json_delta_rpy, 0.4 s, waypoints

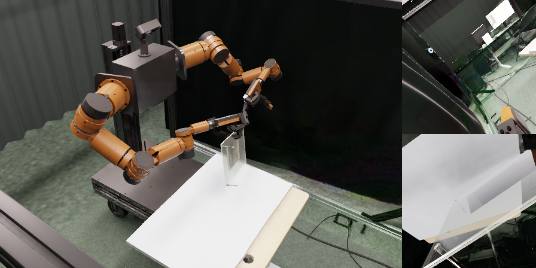R 481 40 248, 37 -4 -93, -84 -43 -32, 0, tips -101 -88 133, -88 -99 135, -55 -95 108, -37 -90 43, -19 -109 35. L 433 510 181, 93 1 -37, 1 -100 0, 151, tips -94 46 167, -183 208 115, -159 232 111, -37 91 43, -19 109 35. Camera 1210 -1358 1351, -46 68 -56, 83 56 0

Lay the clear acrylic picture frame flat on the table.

{"right": {"position": {"x": -1.3, "y": 1.6, "z": -1.3}, "rotation": {"roll": -0.6, "pitch": -0.5, "yaw": 0.1}, "thumb": {"thumb_x": 0.5, "thumb_y": -0.3, "thumb_z": -0.5}, "index": {"index_x": -0.3, "index_y": -0.2, "index_z": -0.6}, "middle": {"middle_x": -0.2, "middle_y": -0.5, "middle_z": 0.8}, "ring": {"ring_x": -0.1, "ring_y": 0.0, "ring_z": -0.1}, "little": {"little_x": -0.2, "little_y": -0.1, "little_z": -0.3}}, "left": {"index": {"index_x": 0.4, "index_y": -0.3, "index_z": 0.5}, "middle": {"middle_x": 0.3, "middle_y": -0.3, "middle_z": 0.4}, "ring": {"ring_x": -0.4, "ring_y": 0.2, "ring_z": -0.7}, "little": {"little_x": -0.2, "little_y": 0.1, "little_z": -0.4}}}
